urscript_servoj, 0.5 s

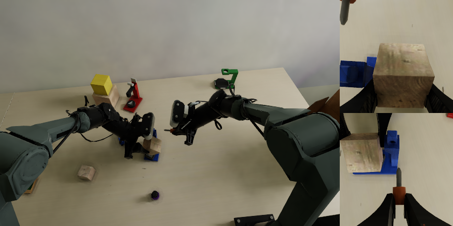R joints 15 113 -64 50 42 -100, 354 -89 102, 12 56 -82, 98 -21 0, 14. L joints -26 121 -73 -43 46 105, 324 23 67, -6 -50 -86, -98 18 -3, 49. Camera 4 -34 723, 57 -5 -82, -9 -100 0
servoj([0.2616, 1.9764, -1.1113, 0.8803, 0.7258, -1.7466]) # right
rq_move(219) # right
servoj([-0.4462, 2.1145, -1.2813, -0.7519, 0.8037, 1.8318]) # left
rq_move(129) # left

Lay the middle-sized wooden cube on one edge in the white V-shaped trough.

rq_move(255) # right
servoj([-0.4431, 2.0282, -1.1837, -0.7415, 0.7313, 1.8826]) # left
rq_move(163) # left
